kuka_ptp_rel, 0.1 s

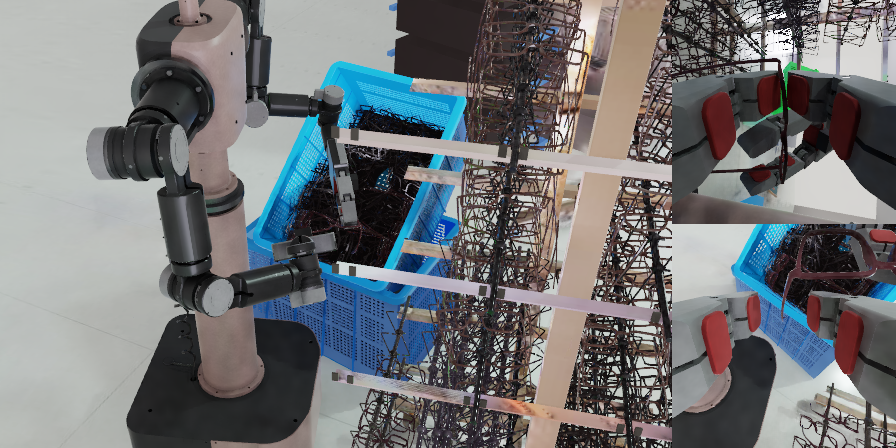R joints -84 77 -144 79 -110 44 -89, 227 46 684, -8 81 -58, 97 19 13, 56. L joints -85 -102 74 -89 -67 89 13, 336 69 743, 24 -95 -22, -6 -24 97, 10. Camera 448 -1503 1821, -8 82 -56, 100 10 0

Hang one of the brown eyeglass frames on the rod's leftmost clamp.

R: PTP_REL {A1 0.10, A2 0.30, A3 0.06, A4 -0.54, A5 0.10, A6 0.03, A7 -0.32}
R: GRIP(53.1)
L: GRIP(9.1)
